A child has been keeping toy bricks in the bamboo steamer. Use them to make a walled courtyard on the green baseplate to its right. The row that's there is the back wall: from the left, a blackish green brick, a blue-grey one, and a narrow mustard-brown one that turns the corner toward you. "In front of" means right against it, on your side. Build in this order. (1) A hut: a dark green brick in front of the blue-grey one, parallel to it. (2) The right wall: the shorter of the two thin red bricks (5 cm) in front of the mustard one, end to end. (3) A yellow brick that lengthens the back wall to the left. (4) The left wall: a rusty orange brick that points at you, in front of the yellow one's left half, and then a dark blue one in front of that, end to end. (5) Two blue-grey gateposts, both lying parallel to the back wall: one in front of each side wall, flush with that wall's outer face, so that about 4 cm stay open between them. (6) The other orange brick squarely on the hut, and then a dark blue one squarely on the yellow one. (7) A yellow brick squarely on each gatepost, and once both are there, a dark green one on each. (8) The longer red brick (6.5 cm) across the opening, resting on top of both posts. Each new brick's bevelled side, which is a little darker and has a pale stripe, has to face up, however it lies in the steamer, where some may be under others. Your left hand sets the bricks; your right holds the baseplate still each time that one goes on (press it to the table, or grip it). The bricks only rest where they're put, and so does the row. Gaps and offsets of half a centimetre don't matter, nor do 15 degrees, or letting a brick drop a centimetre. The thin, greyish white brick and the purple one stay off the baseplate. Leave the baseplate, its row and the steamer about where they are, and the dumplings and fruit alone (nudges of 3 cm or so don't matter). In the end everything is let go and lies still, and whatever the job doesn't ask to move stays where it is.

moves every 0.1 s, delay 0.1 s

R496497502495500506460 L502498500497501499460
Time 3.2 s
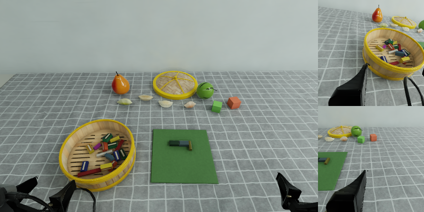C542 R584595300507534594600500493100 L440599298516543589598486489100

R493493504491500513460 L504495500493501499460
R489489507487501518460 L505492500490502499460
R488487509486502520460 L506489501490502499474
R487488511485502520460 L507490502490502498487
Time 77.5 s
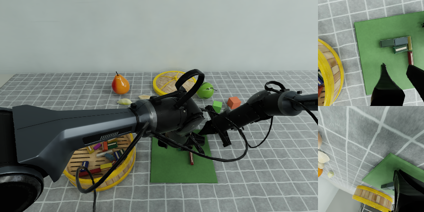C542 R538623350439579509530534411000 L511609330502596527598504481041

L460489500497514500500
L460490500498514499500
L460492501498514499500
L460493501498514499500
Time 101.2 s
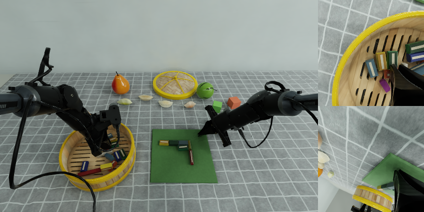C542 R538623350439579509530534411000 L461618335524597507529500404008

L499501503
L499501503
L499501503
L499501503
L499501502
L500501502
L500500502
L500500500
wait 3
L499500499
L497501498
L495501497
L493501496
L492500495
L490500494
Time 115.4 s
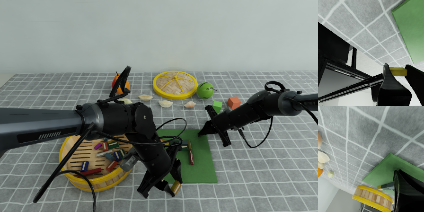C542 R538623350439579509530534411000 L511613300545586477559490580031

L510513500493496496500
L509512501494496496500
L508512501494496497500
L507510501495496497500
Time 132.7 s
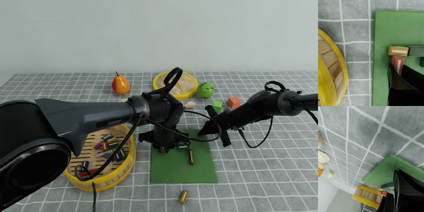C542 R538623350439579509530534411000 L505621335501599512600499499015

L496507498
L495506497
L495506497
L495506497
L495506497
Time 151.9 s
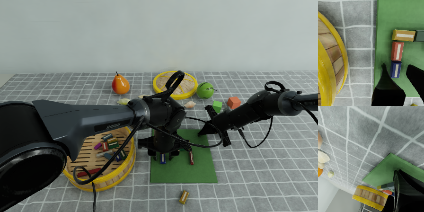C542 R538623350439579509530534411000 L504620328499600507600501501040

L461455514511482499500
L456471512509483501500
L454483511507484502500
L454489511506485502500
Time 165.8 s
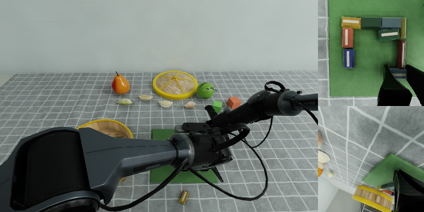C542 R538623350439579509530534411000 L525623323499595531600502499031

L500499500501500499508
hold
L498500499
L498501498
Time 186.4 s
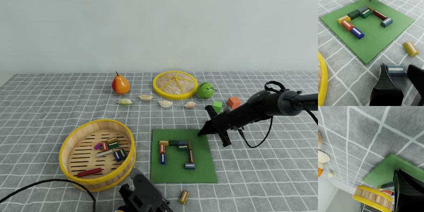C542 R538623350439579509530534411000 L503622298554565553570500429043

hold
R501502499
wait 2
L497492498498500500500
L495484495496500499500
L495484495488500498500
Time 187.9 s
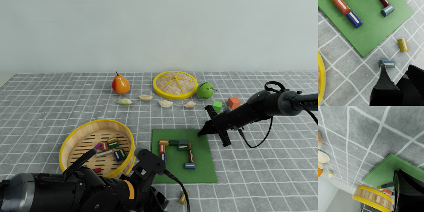C542 R538623350439579509530534411000 L502616296546587520571478433043

L497495501493505524500
L497497501496504525500
L498498501498505526500
L499498500499503518500
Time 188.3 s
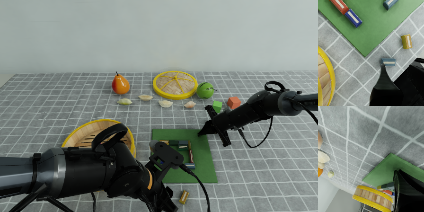C542 R538623350439579509530534411000 L502615297523597512571491430043

L498498500499501510500
L498497499499500504500
L500497498
L501496498
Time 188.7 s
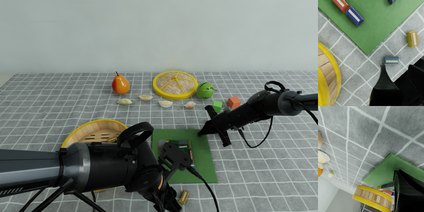C542 R538623350439579509530534411000 L502616297512599511570499429043

L501496499
L501497499
L501498499
hold
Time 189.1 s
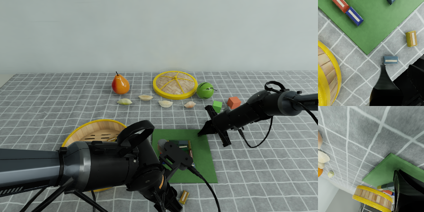C542 R538623350439579509530534411000 L502615297511599511570500429043

hold
hold
hold
L499507499497500503500
L499514498493500506500
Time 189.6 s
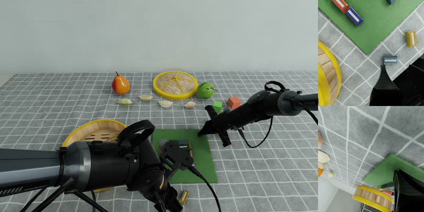C542 R538623350439579509530534411000 L502615297511599510570500429043

L499517498494500506500
L499516499496500503500
L498511501
L499509502
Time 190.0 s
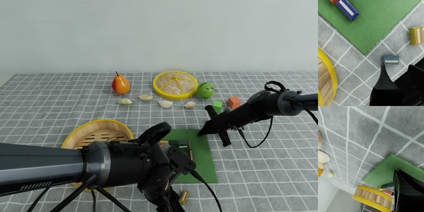C542 R538623350439579509530534411000 L502619295505600505570500428043

L500510502
L499512502
L498510501
L498510501
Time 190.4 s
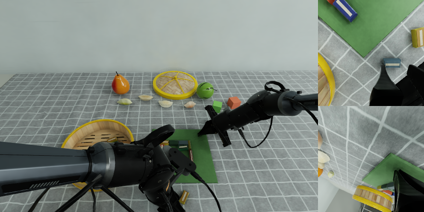C542 R538623350439579509530534411000 L503622296506600505569500428043

L498511501
L498512501
L497509501
L497506501
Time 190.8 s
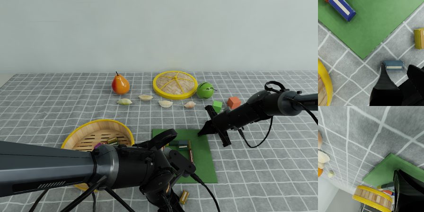C542 R538623350439579509530534411000 L503624296506600505569499428043

L497504501
L497504501
L497504501
L498503501
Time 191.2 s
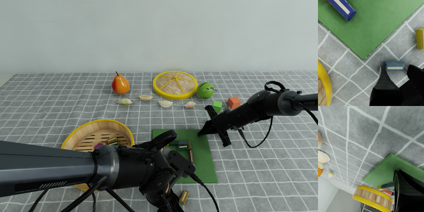C542 R538623350439579509530534411000 L503624296506600505570499428043

L499502500
hold
hold
hold
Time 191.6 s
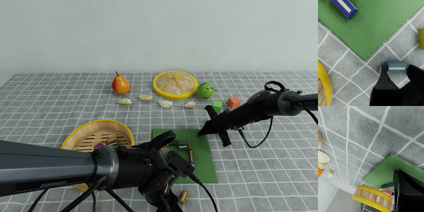C542 R538623350439579509530534411000 L502625296506600505570499428043

L500500500500500500495
L500500500500500500495
L500500500500500500490
L500500500500500500490
L500500500500500500490
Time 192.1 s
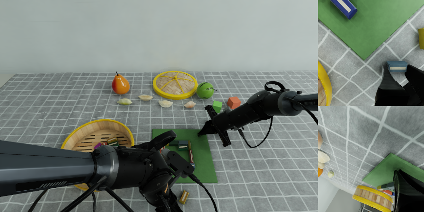C542 R538623350439579509530534411000 L502625296506600505570499428033

L500500500500500500490
L500500500500500500495
L500500500500500500495
L500500500500500500495
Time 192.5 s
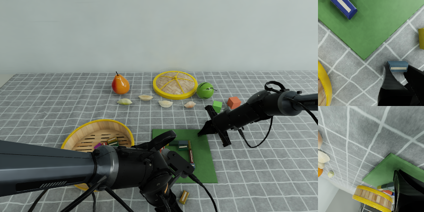C542 R538623350439579509530534411000 L502625296506600505570499428030

L500500500500500500505
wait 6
L500490502500499500500
L500480503500497500500
L502480510500490501500
L504482517500483500500
L505487521500478500500
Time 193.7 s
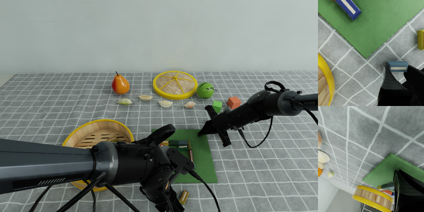C542 R538623350439579509530534411000 L502622297505600504573499432031

L505492523500477500500
L504494522500477501500
L503494523500477502500
L503494523501477502500
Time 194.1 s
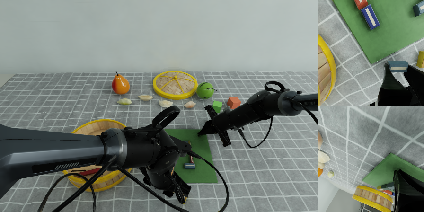C542 R538623350439579509530534411000 L504620304505600505588498452031

R500502499 L503494523501477502500
L502495516501485501500
L501495515501486501500
L501495514501487501500
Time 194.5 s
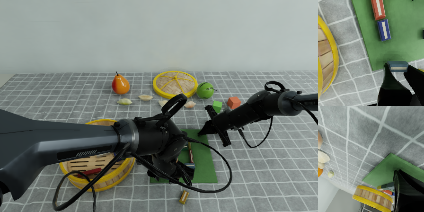C542 R538623350439579509530534411000 L506620310503600506596499472031

L502495515501486501500
L501495511501490501500
L500496510501491501500
R501502499 L500496510501491501500
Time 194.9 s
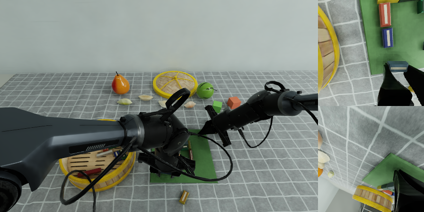C542 R538623350439579509530534411000 L506620314502600507599499484031

L501496511501490501500
L501496512501490501500
L500496511501491502500
L499495508501494502500
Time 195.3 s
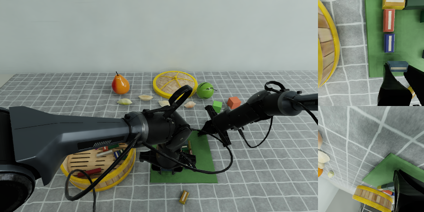C542 R538623350439579509530534411000 L507620316501600507600499494031

L499495505501497501500
L499495503
L499496503
L499496503
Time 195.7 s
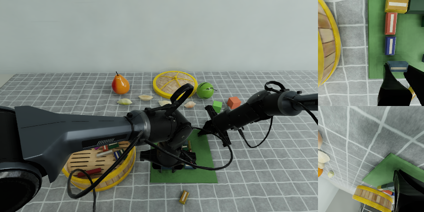C542 R538623350439579509530534411000 L507620317500600507600500497031

L499495503
L499496502
L500496502
L500497501
L500498501
hold
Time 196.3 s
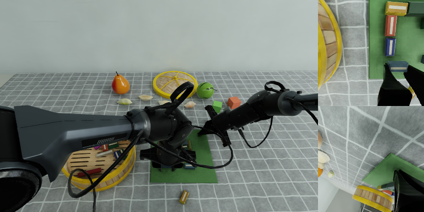C542 R538623350439579509530534411000 L507620318500600508600501498031

hold
L500503501501499501500
L500507501502498501500
L499508501502498501500
L499511501
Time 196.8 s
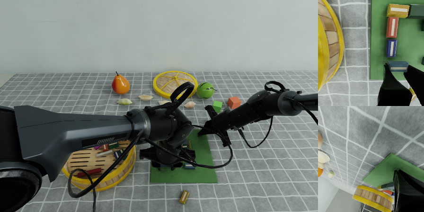C542 R538623350439579509530534411000 L506619319499600509600501500031

R500502499 L500514499
L500514498
L500512500
L500511502
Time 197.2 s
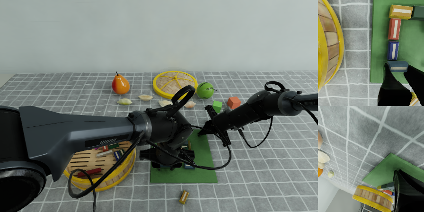C542 R538623350439579509530534411000 L506621319498599510600502501031

L500509502
L501508502
L501506501
L501505501
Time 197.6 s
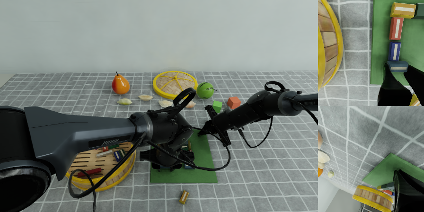C542 R538623350439579509530534411000 L506623319497600509600503501031

L502505501
L502505501
L501504501
R501502499 L500503500
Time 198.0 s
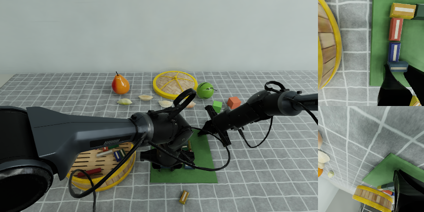C542 R538623350439579509530534411000 L506623320498600510600502501031

hold
hold
hold
L499501499
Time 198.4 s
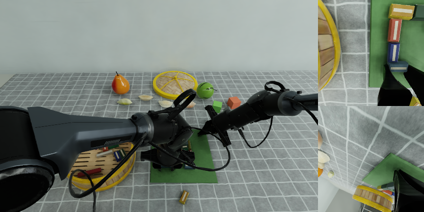C542 R538623350439579509530534411000 L507624320498600510600502500031

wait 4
L500499500500499500514
L500498501500499500508
hold
hold
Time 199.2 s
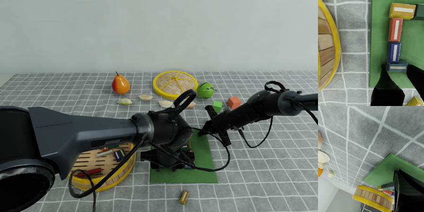C542 R538623350439579509530534411000 L506624320498600510600502500040

L498486501
L496474502501499499500
L485458507502495497500
L475445512504492495500
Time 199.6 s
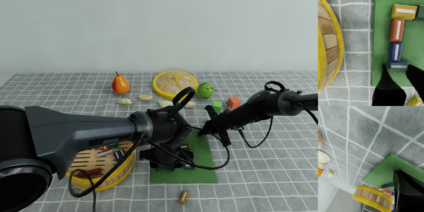C542 R538623350439579509530534411000 L505621320497600510600503501039

L467452516504491495500
L463465515503491495500
L462477513502493497500
L461486512501493498500
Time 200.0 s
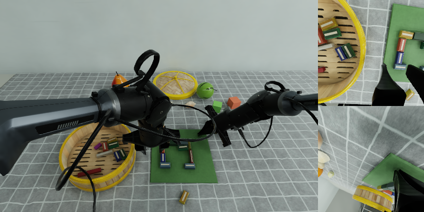C542 R538623350439579509530534411000 L495608326501599514599497510039

L461489513500493498500
L461491513500493498500
L461493514499493499500
L461494514500493499500
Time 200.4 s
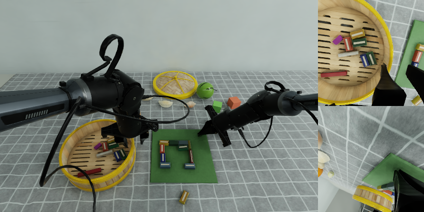C542 R538623350439579509530534411000 L481605331500599514598497519039

L462496514500493499500
L461498514498493499500
L465500514498494499500
L469500512498495499500
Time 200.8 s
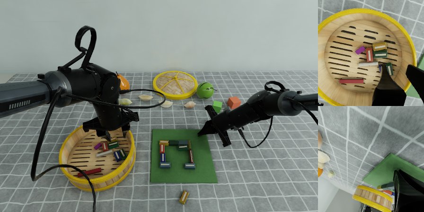C542 R538623350439579509530534411000 L467605337498599512596498527039

L476501510498496500500
L483505507497497500500
L488507506497497499500
L492506506498497499500
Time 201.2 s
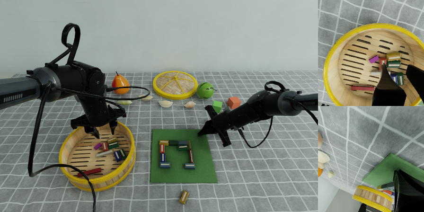C542 R538623350439579509530534411000 L458607340497599510595499532039

L494505506
L495503505
L496503505500498499500
L497503506
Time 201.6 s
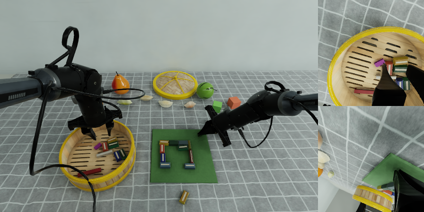C542 R538623350439579509530534411000 L455609341496600507594501534039

L497504506
L498503506501498498500
L500501505
L502500503
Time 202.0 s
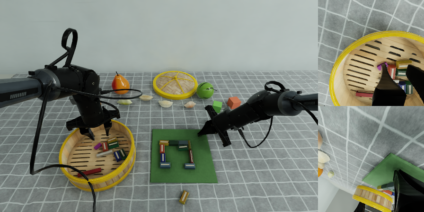C542 R538623350439579509530534411000 L453611342496600507593501536039

L503499502
L503499503
L503499502
L503499502
L502499502
